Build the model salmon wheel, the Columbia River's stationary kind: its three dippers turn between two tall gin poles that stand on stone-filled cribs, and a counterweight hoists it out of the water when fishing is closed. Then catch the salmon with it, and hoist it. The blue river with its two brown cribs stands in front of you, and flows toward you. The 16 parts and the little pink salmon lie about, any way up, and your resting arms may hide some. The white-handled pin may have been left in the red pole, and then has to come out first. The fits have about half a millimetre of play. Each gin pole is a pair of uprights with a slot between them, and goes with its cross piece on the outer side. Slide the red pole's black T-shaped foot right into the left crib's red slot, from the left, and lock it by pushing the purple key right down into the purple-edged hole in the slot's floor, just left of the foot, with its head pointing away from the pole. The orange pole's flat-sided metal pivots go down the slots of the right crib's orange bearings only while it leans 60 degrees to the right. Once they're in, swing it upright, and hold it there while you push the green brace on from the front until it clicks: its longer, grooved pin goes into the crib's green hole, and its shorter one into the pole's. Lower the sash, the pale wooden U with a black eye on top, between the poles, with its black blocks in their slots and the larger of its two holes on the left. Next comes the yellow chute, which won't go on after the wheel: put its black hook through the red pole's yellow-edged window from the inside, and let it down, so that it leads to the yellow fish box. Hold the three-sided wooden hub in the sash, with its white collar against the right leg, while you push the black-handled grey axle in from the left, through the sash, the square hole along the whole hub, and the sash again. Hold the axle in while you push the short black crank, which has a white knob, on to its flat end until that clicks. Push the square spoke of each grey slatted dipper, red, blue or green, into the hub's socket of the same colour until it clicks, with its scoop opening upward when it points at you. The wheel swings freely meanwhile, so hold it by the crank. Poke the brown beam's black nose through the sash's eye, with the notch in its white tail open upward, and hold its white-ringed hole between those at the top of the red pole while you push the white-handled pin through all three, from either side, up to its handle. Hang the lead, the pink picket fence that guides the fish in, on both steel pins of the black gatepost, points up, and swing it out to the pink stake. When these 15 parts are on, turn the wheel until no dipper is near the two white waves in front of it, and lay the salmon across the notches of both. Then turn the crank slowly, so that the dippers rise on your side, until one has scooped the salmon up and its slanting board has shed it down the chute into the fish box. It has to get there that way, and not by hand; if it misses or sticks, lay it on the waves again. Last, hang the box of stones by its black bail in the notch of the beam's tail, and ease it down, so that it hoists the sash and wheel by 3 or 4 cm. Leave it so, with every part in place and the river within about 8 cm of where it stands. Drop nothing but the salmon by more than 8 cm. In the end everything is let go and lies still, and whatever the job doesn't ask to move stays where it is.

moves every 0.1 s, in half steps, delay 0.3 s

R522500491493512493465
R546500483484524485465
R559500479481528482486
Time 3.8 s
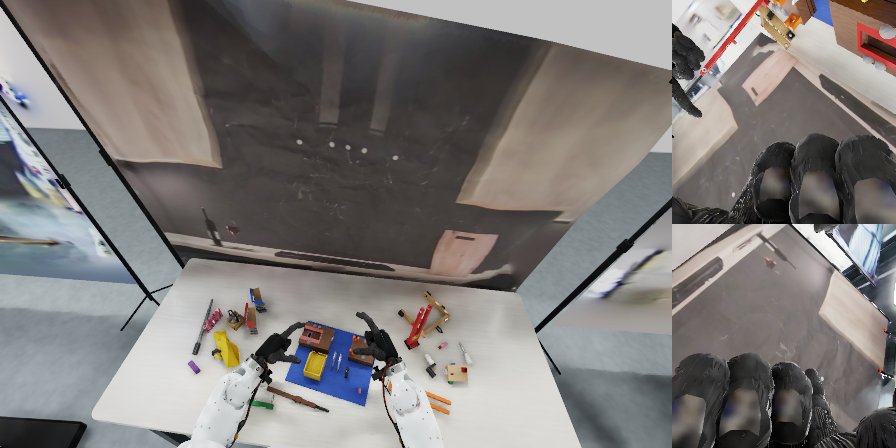C545 R518755371403480511486511402095e573760252 L471773370600505497503496600094e405758259

R559498479481528482500
R563498483481528482500
R566496486484528482500
R571498493484528482500
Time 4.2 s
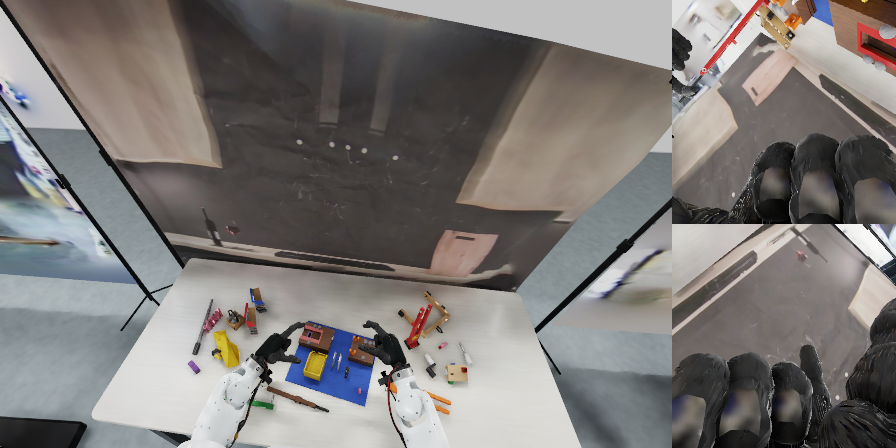C545 R526756369405491529471502404058e575757244 L471773370600505497503496600094e405758259

R572498497484528482500
R545498499491518489500
R545496502491516489500
R562500507487522488500
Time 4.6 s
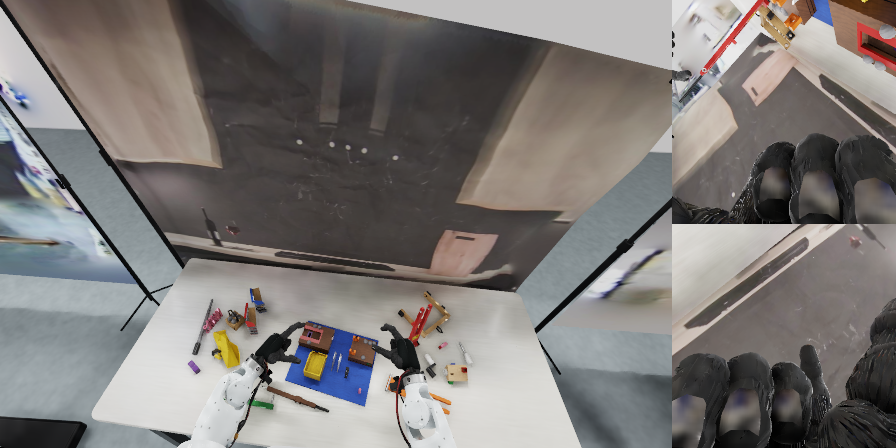C545 R540756367413508548452495413058e578753236 L471773370600505497503496600094e405758259

R552496506491518489500
R551500507491518489500
R562504510488522486500
R555498512493520487500
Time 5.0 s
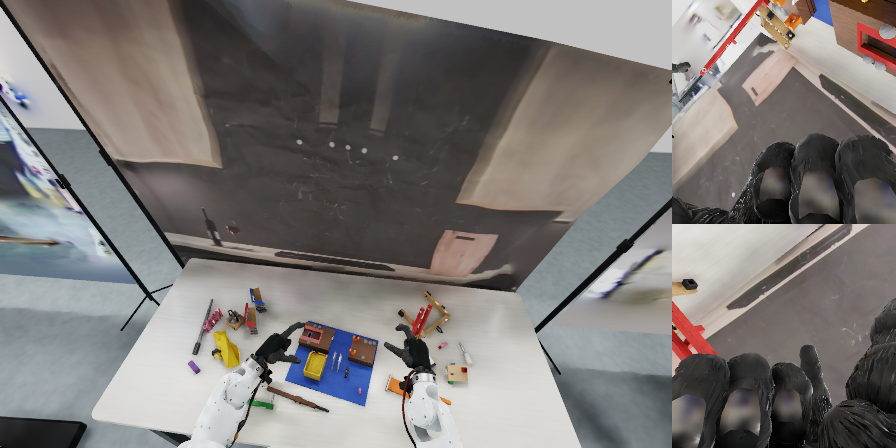C545 R551756368421519559439493421058e579751234 L471773370600505497503496600094e405758259

R550512514494516489500
R554530516493518490500
R560540516491520489500
R548548516493516490500
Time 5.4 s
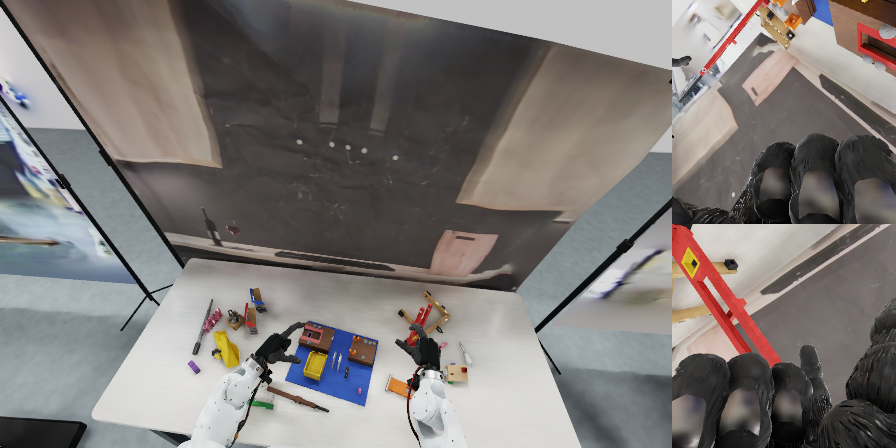C545 R562757370432529567429493430058e580751235 L471773370600505497503496600094e405758259

R541558515494514492500
R538564512493514493500
R523542508496510496500
R521542509496508496500
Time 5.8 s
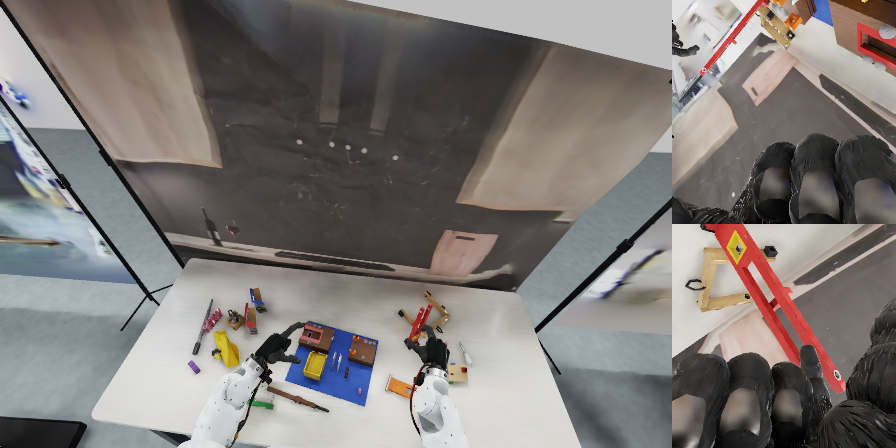C545 R573765373443537573420496440058e580752238 L471773370600505497503496600094e405758259

R530554512496510496500
R536568512494512494500
R521544509496508496500
R517544511496508496500
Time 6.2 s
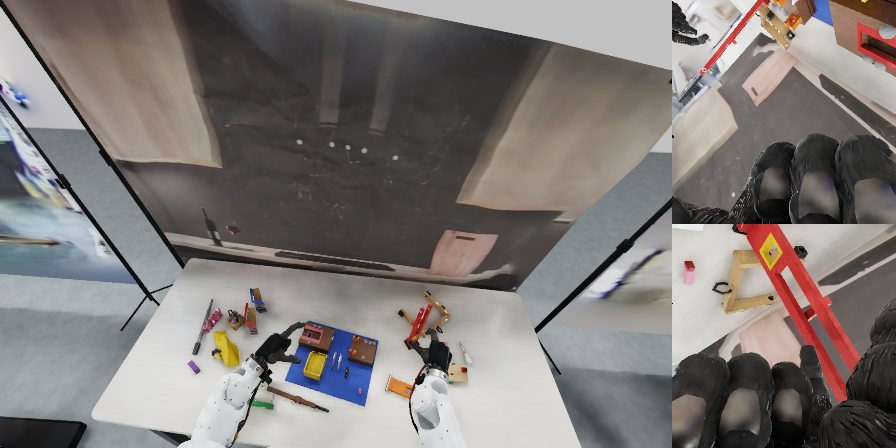C545 R579775375450542576416497446058e579754241 L471773370600505497503496600094e405758259

R526552516497510494500
R526564516496510496500
R517544514497506497500
R503534517499504499500
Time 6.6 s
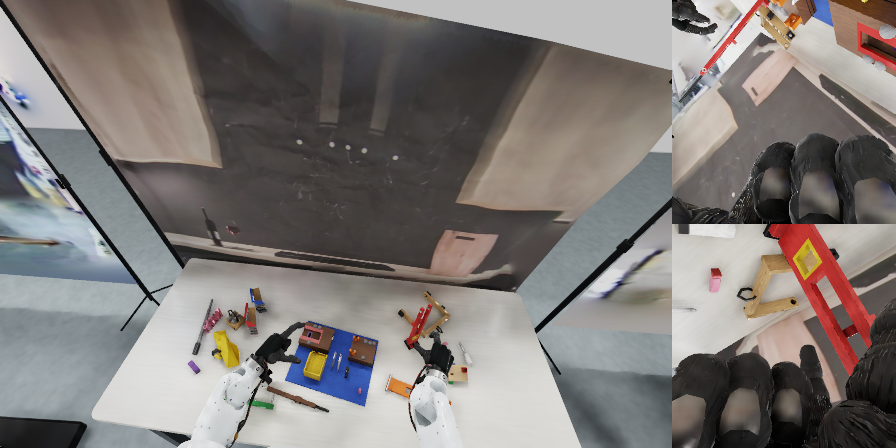C545 R585785377457546578412499452058e577757244 L471773370600505497503496600094e405758259

R495528523
R492526523499502499500
R495520520
R495516517
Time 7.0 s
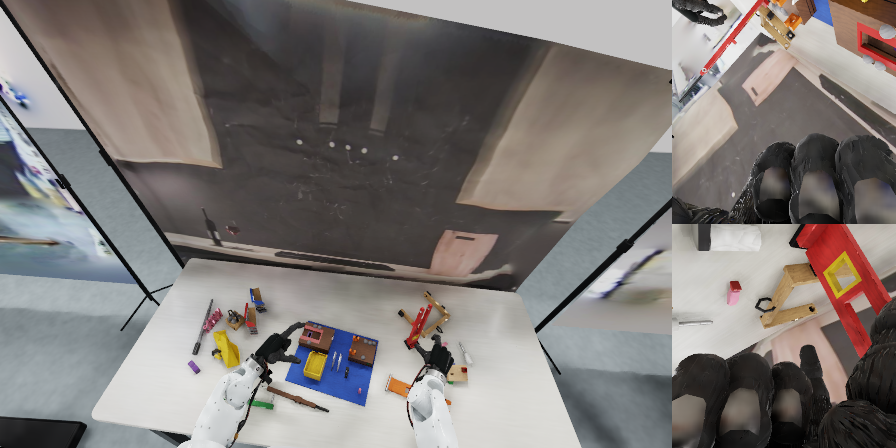C545 R588794380462548579410500456058e574759249 L471773370600505497503496600094e405758259

R496514513
R495512511
R496512510
R495512511500502500500
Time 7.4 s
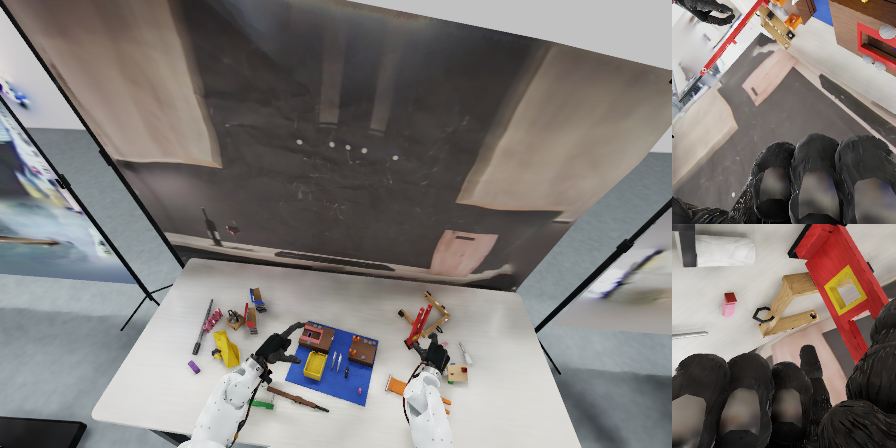C545 R587798383463549579410501457058e572760253 L471773370600505497503496600094e405758259

R496510510
R496506507
R497502503
hold
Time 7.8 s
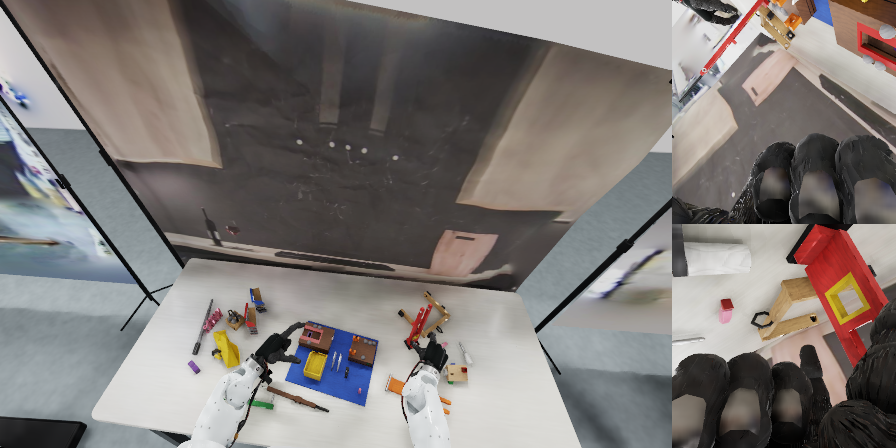C545 R586800385464549579409501458058e571761255 L471773370600505497503496600094e405758259

hold
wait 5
R496512510
R489520517499500499500
R486520517
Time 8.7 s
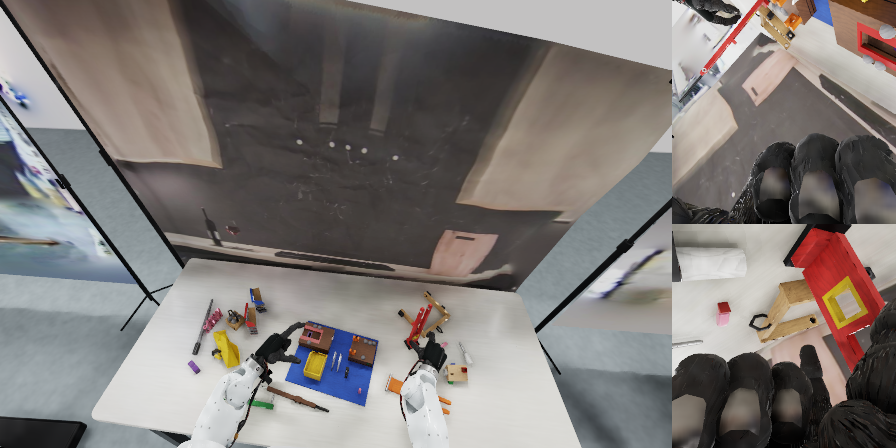C545 R586801386464549579409501458058e570762256 L471773370600505497503496600094e405758259

R489512517
R493510516
R493506516
R493506513
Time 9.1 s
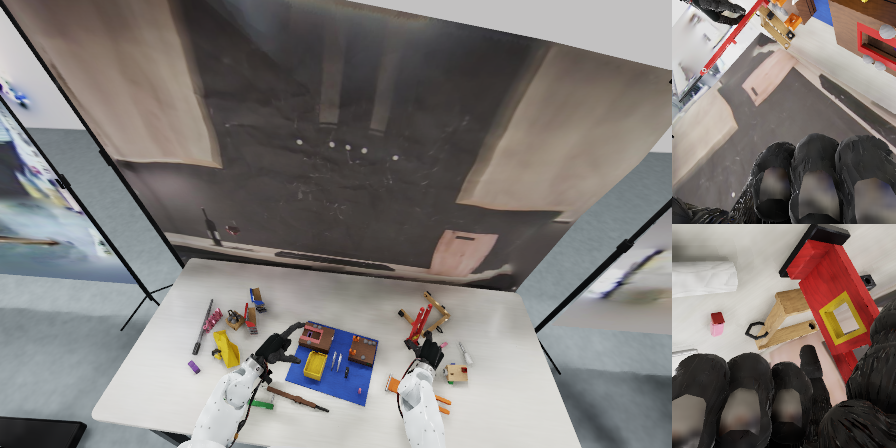C545 R584804388464550579409501458058e569762259 L471773370600505497503496600094e405758259

R493506513
R493508513
R496506510
R497502506
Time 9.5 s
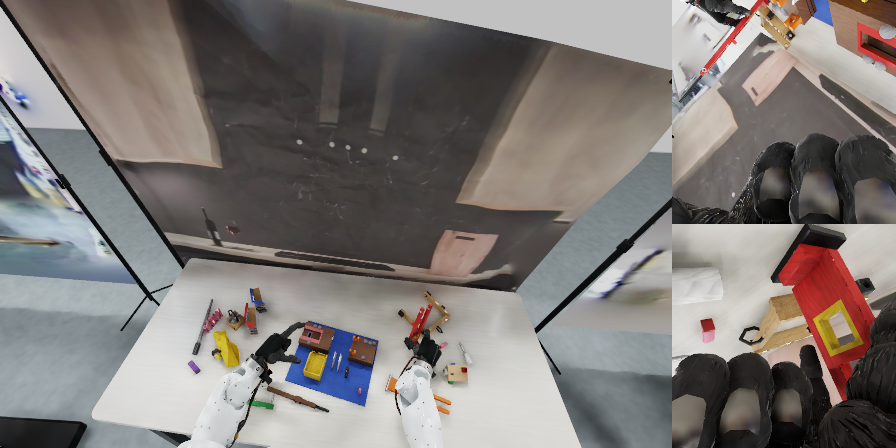C545 R583805391464550579409501458058e568763262 L471773370600505497503496600094e405758259

hold
hold
hold
hold
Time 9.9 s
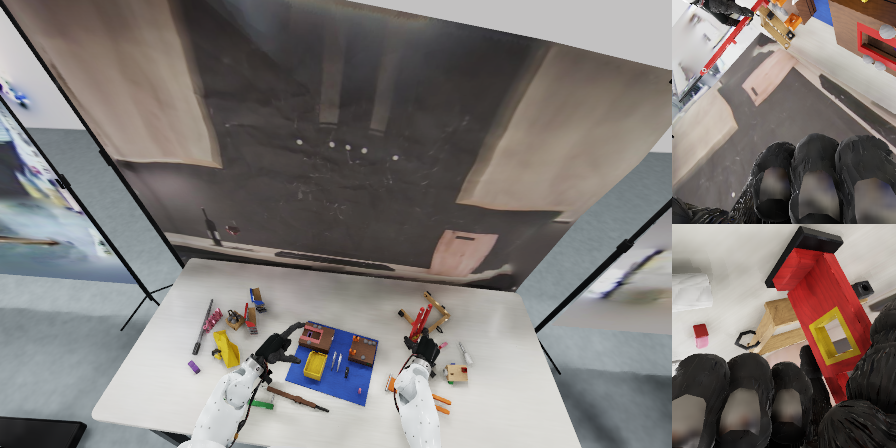C545 R582806393464550579409501458058e567763264 L471773370600505497503496600094e405758259

R500500500500500500460
R500500500500500500460
R500502500499500501463
R499502499499500501463
R499502499500500500463
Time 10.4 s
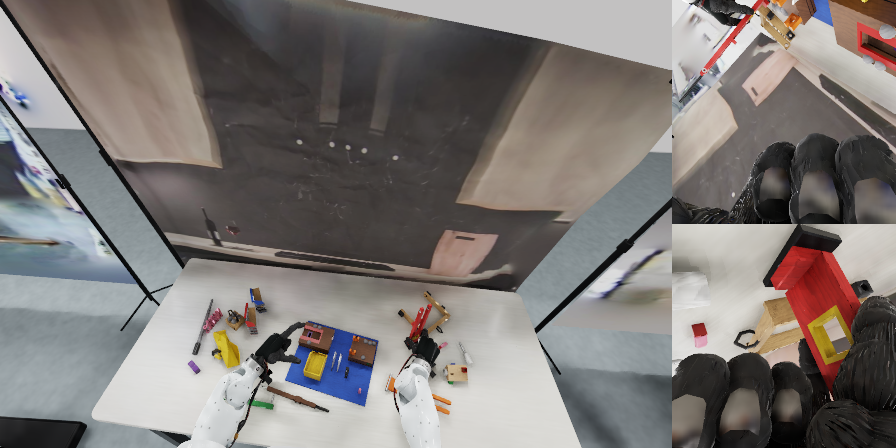C545 R582806393464550579409501458043e567763264 L471773370600505497503496600094e405758259

R501494499
R501486499
R501468499
R503454500
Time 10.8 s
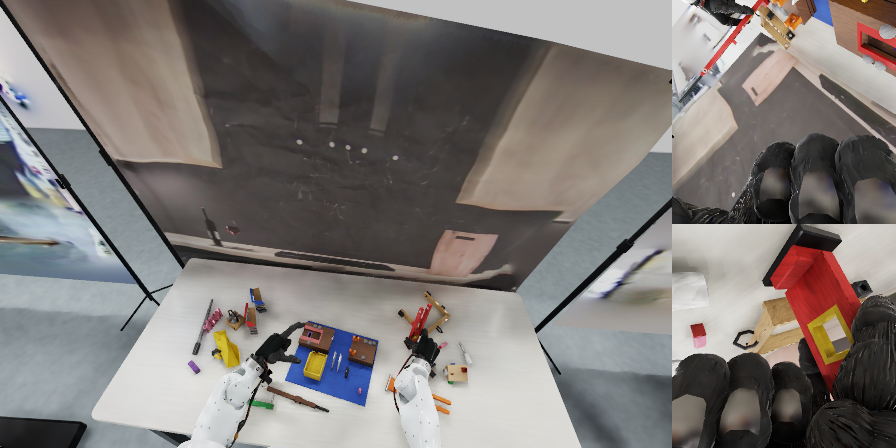C545 R582806393464550579409501458043e567763264 L471773370600505497503496600094e405758259

R504444501
R506440500
R507460498
R504482498
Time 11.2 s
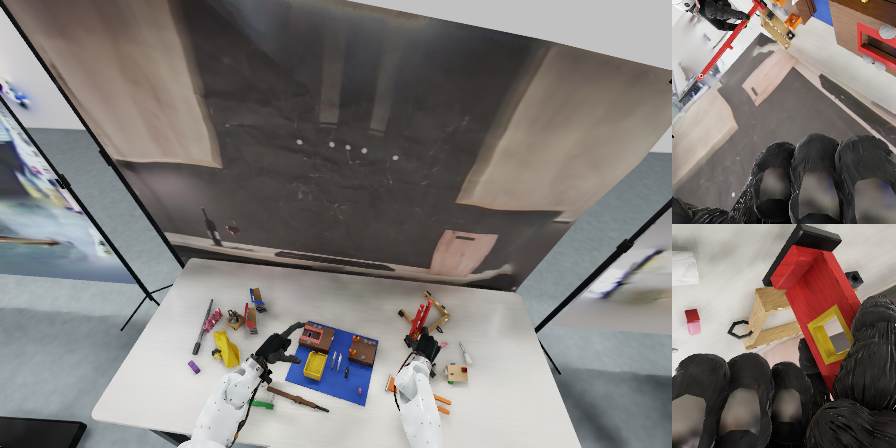C545 R581800393464550579409500458043e568762263 L471773370600505497503496600094e405758259

R504500498
R504500498
R504498498
R504498498
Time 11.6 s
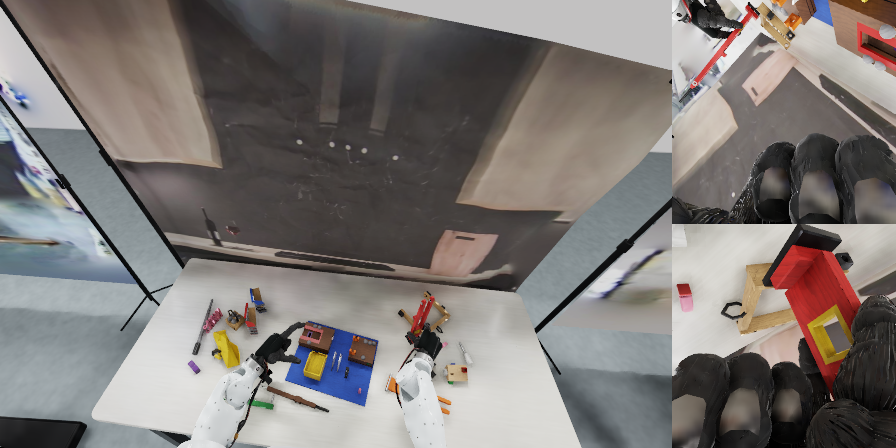C545 R582794393464550579409501458043e570762262 L471773370600505497503496600094e404758260

R504498498
R504498498
R475492509499496501490 L482516519502500510500
R447488518499490504490 L463530536500502520500
R427484524500486506490 L453536546501502525500
R449488518500490503490 L467522535502500518500
R449488518500492503490 L468522533502500516500
R440488520502490504490 L461532538500500520500
R423484523502486507490 L453536546499500524500
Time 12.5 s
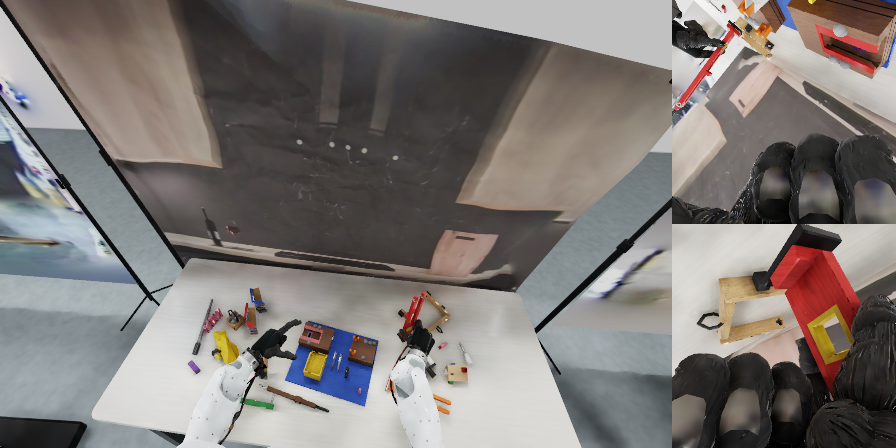C545 R573793395458550576412498452043e570762264 L465779376598517496505496600094e402757265

R447488518502490504490 L468522533499502516500
R448488517500490503490 L470522535499500516500
R438490518500488503490 L463532539499500521500
R424490521502486504490 L453536546499500524500
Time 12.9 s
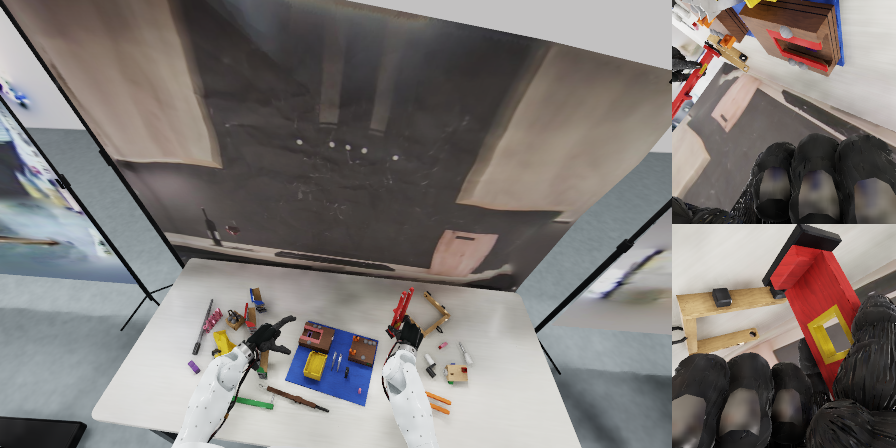C545 R562791399451548573416496446043e568762267 L457785383595530496505497600094e400756272

R447492515500492503490 L468522533499500516500
R447496512500490503490 L471522533499498516500
R437496514500488503490 L464532538498500520500
R423496514500486503490 L453536546496498521500
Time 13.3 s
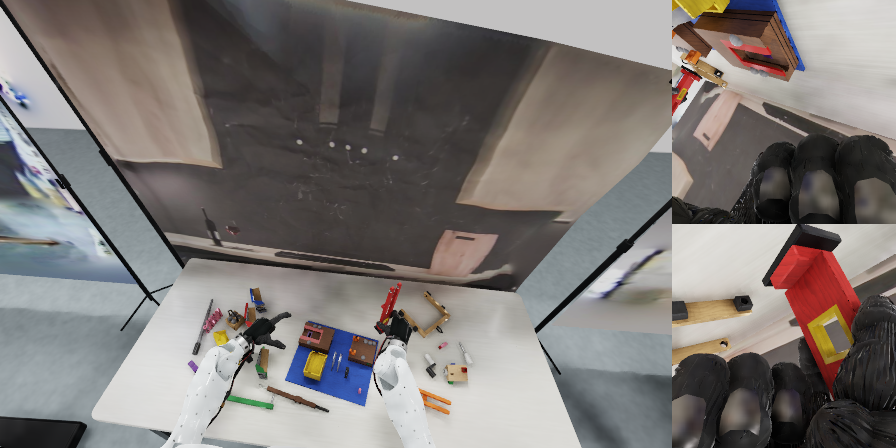C545 R550789402445547569420494440043e566763271 L450791390590542495506499600094e399755279

R445494511500490503490 L467522535499498516500
R445496511500490503490 L488508516
R437498511501488501490
R420498512503484503490
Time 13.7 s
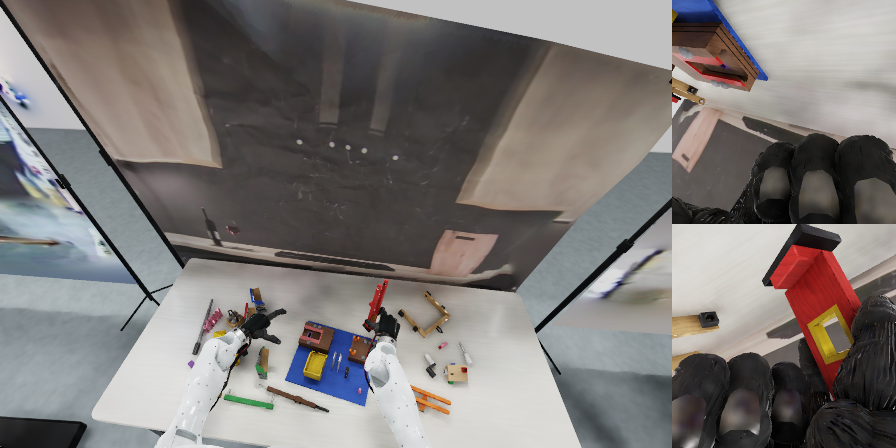C545 R539789404439547564425493434043e563763275 L443797397584554495505501600094e399753286

R445498508500490503490
R446498507501490501490
R435496507501486501490
R420498506501484501490
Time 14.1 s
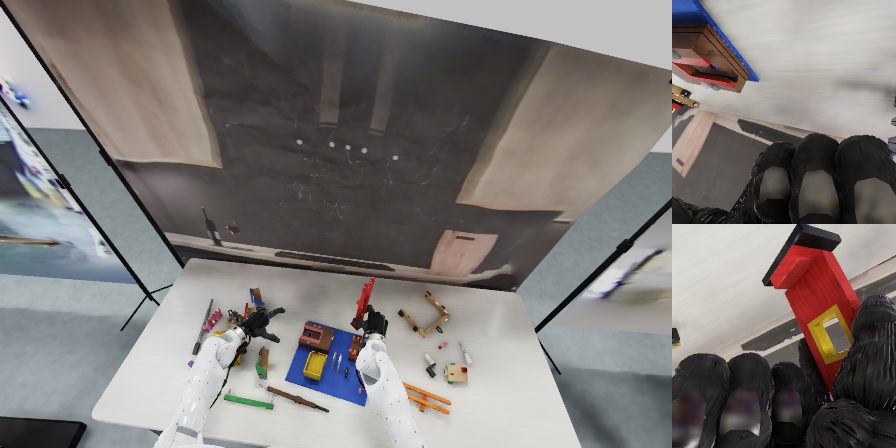C545 R527789406434545559431492429043e560763278 L442797398583555496505501600094e399753287

R446496507500490500490
R446498504500488500490
R435498504503486500490
R418498502503484500490
